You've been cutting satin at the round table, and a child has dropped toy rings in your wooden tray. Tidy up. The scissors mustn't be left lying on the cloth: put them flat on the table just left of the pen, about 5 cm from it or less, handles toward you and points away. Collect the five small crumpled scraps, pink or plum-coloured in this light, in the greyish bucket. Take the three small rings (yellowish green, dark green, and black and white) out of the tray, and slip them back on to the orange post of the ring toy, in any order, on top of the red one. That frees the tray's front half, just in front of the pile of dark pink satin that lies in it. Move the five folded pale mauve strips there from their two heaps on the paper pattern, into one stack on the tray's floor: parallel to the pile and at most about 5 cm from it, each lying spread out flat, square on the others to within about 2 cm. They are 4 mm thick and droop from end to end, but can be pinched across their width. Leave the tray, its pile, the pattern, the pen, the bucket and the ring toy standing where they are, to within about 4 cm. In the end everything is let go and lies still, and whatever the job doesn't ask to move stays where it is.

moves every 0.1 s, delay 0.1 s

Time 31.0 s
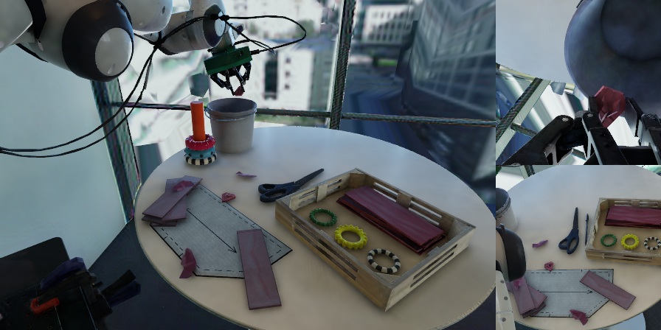C528 R491568510525590537404529495031e433507374

R499499498
hold
hold
hold
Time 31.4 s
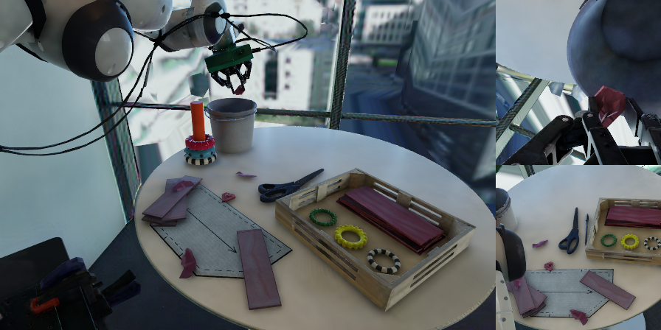C528 R491567510523590536404528493031e433507374

hold
hold
R501505494500502500490
R501510489499503500490
R501525488497505501490
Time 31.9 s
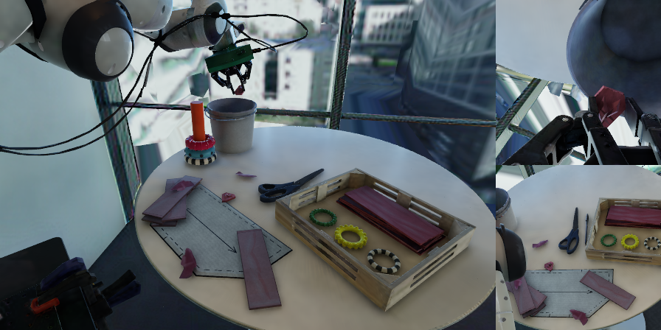C528 R491569509523591536404527493031e433507373

R500535489496507501490
R499530493497507501490
R497536497499506500490
R497540501500505500490
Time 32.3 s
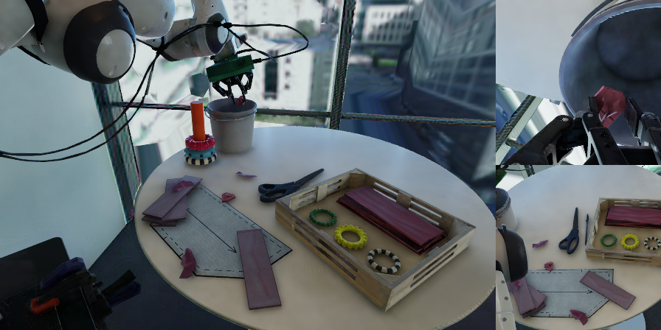C528 R492578506523592531404526495031e434509374

R498532503501504499490
R499533505502503499490
R501530507503503498490
R502525508504503498490
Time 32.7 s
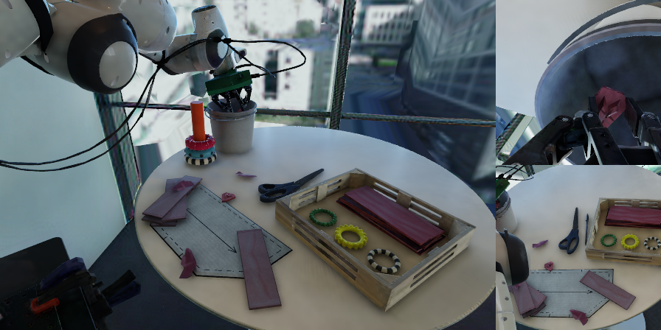C528 R491589504522593528403524495031e434513374

R502523509504503498490
R502520510504503498490
R503517510504503497490
R503514510504503497490
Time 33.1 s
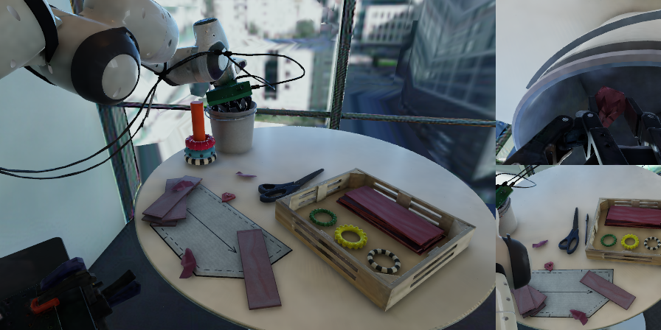C528 R490596504522594528403524495031e434517375

R503509510504503497490
R503507509504503497490
R503507509504503497490
R503508509504503497490
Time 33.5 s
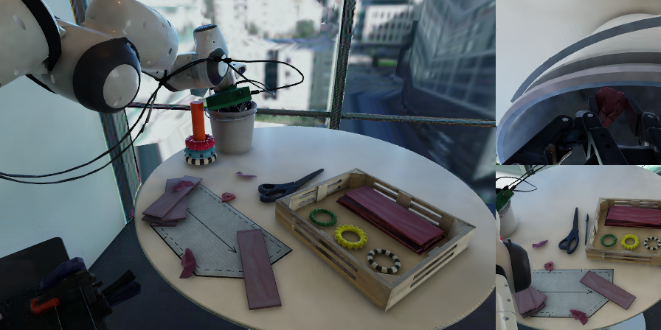C528 R490599504522594528403524495031e433521375

R503509509504503498490
R503509509504503498490
R503506509504503498490
R503504508504503498490e497509501
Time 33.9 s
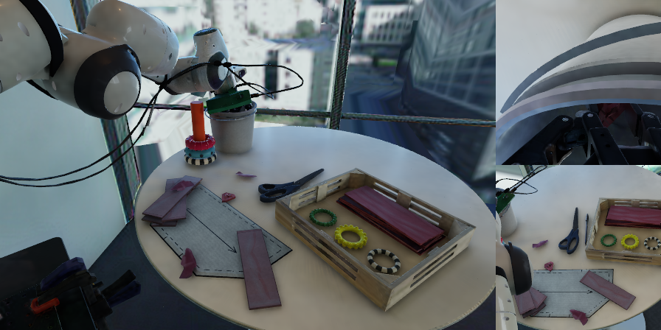C528 R490601505522593528403524496031e433523376

R503501508504502498490e498505501
R502499508504502498490
R501499508504502498490
R501499507504502498490
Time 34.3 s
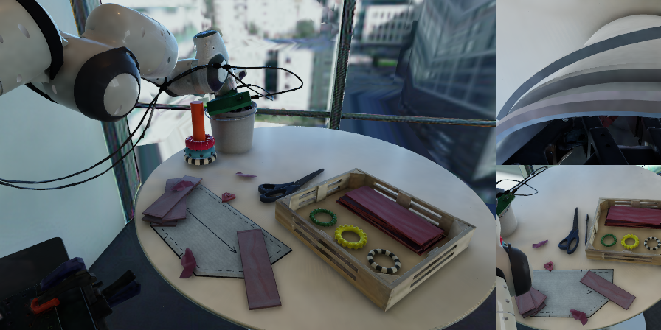C528 R491601505523593529403525496031e432524376

R501500505503502499490
R500501503
R500502501
hold
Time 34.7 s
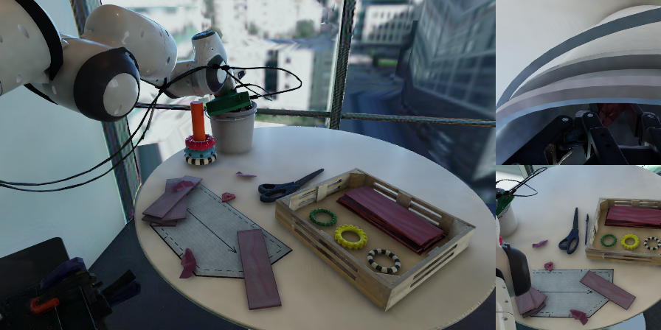C528 R491601507525592531404526498031e432525376

hold
hold
hold
hold
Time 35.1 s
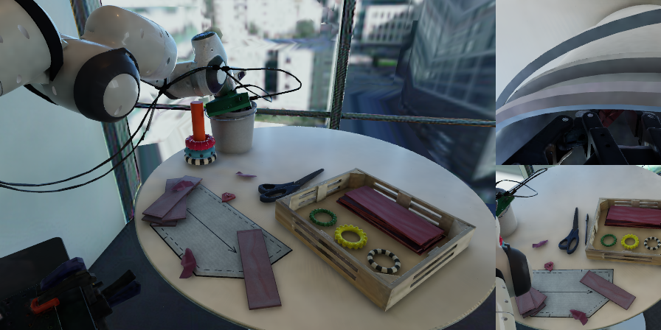C528 R491602507525592531404526499031e432525376

R500499500500500500514
R500499500500500500512
R500500500500500500512
R500500500500500500505
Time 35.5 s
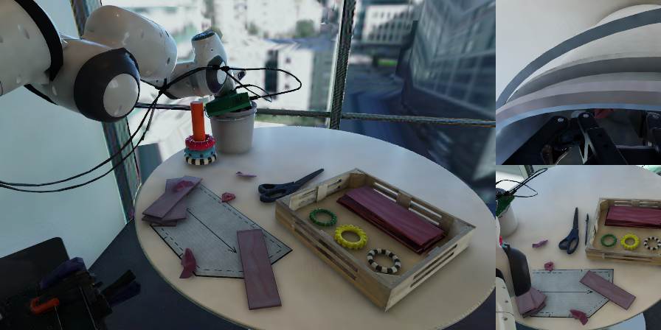C528 R491602507525592531404526499044e432525376

hold
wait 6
R500490500
R500479499
R500459499
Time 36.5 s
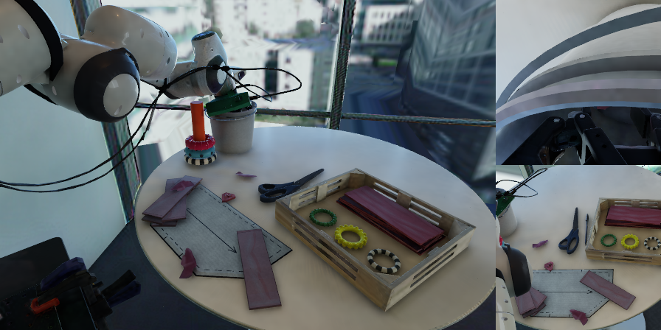C528 R491601507525592531404527499044e432524376

R500442497
R498428494497499501500
R496423488495498502500
R494427476490491502510
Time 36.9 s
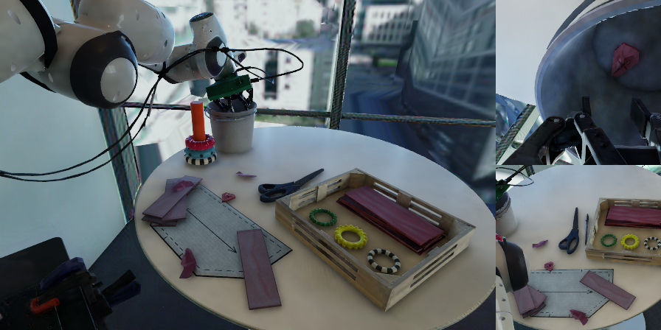C528 R493582510528590534404529501044e432516375

R493435467487485502510
R494453455485480502507
R494467447484478503500
R493480446485479503500
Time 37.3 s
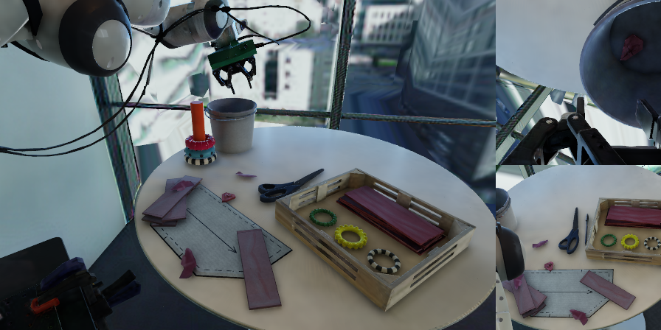C528 R495563504525592530406530487054e434503372

R490488441485478503500
R488491438486477503500
R485493440486479503500
R485495437487478503500
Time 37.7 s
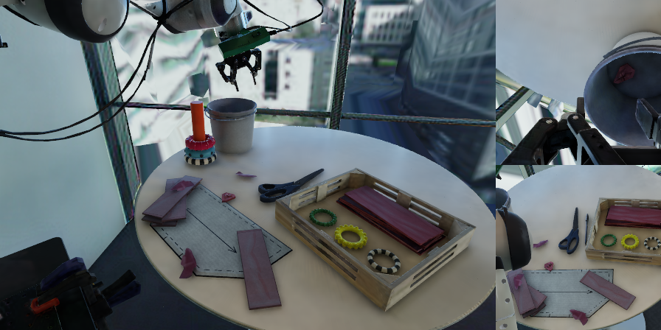C528 R498560492520595525409528468054e438491365

R484496435487477503500
R484498439488478503500
R484501437488478503500
R484504436488477503500
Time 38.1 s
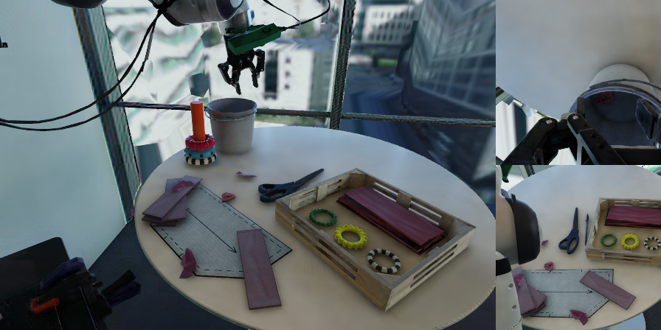C528 R500560479515597520416523451053e440481357

R483506440488478503500
R483512441489477503500
R483518443489476503500
R483519448490478503500
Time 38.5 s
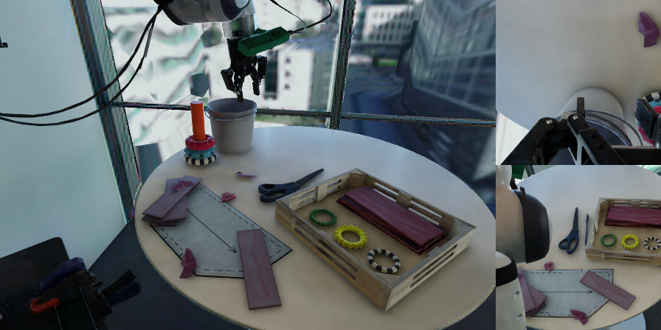C528 R501564466511598514426517435053e442476350

R483525454491477504500
R484530459491476504500
R484526467493479504500e499491490
R485529473493479504500e501497495
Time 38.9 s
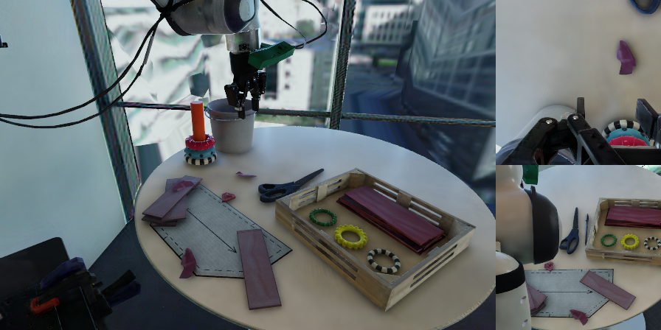C528 R501573455506600507439510421053e444474347

R486530479494480504500
R487526485495483503500
R489525488496485503500
R490523490497487503500
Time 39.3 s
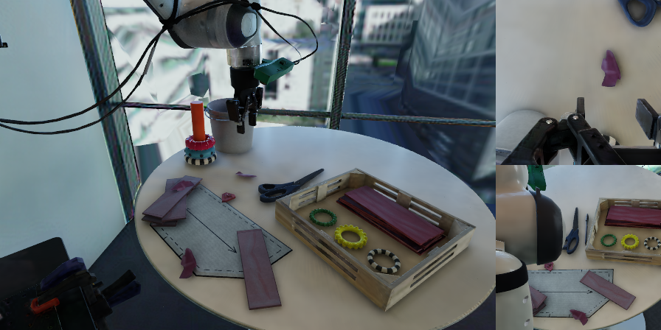C528 R499581451503600503450504414053e446476347

R492520492497488502500
R493517493498489502500
R495513495498490501500
R496510496498491501500
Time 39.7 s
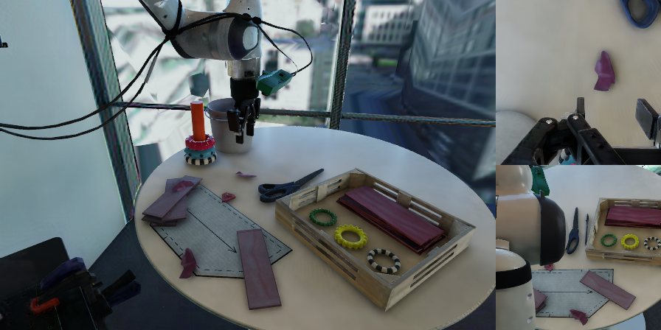C528 R498587449500600501455501411053e447478348

R497509497499492500500
R498508498499492500500
R498509499499492500500
R499507499499493499500
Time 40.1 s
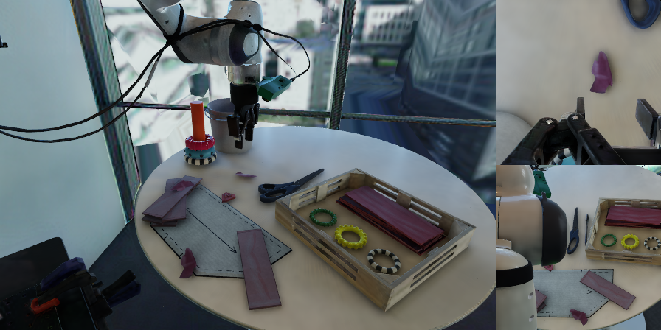C528 R497590449499600500458500409053e448480349

R499505500500494499500
R499502500500494499500
R499500501500494499500
R499499500500494499500
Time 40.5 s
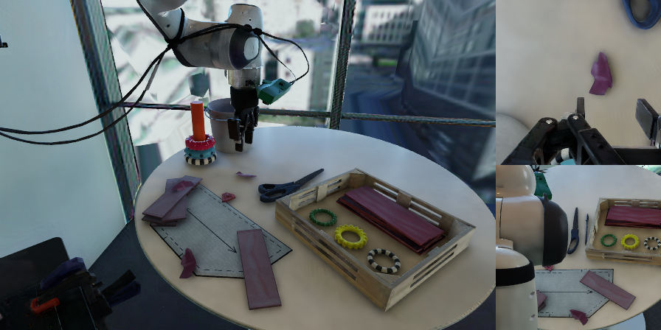C528 R497591448499600500458500409053e448480349

R499499500500494499500
R499499501500496499500
R498499501
R497499501
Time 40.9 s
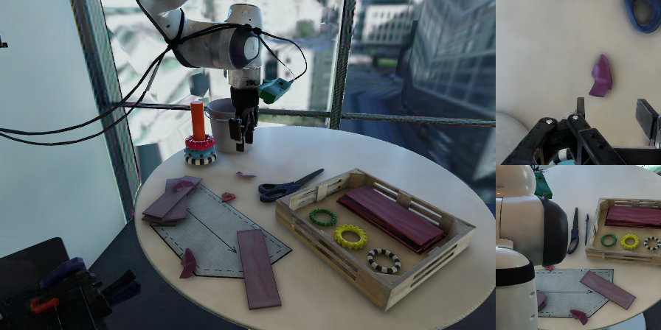C528 R498591448500600500462500407053e448480349

R497499501
R497500500
hold
R501507497
